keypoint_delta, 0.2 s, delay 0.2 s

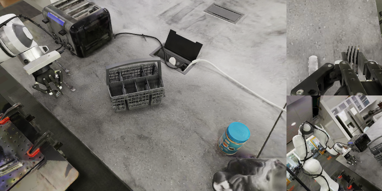R -373 720 553, 37 86 -35, -70 1 -72, 24. Camera 750, 0 80 60, 100 0 0

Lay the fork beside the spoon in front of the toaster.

R495512496482501482515500516
